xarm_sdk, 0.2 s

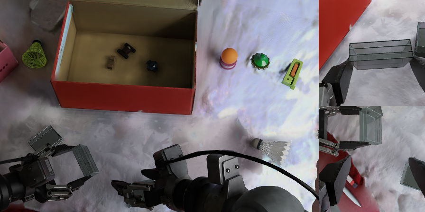R 342 -49 196, 21 71 -67, 62 -62 -47, 67. L 367 62 131, 61 -54 -58, -74 -65 -18, 62. Camera 142 -153 975, 41 10 -91, 23 -97 0
right.set_servo_cartesian([341.9, -49.4, 196.1, -144.7, -35.0, 23.0])
right.set_gripper_position(565)
left.set_servo_cartesian([367.1, 61.7, 130.8, -163.2, -52.6, -62.3])
left.set_gripper_position(521)

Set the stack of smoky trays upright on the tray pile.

right.set_servo_cartesian([338.9, -54.3, 229.1, -128.0, -42.5, 16.5])
right.set_gripper_position(518)
left.set_servo_cartesian([355.1, 45.4, 160.8, -145.1, -57.2, -84.7])
left.set_gripper_position(431)
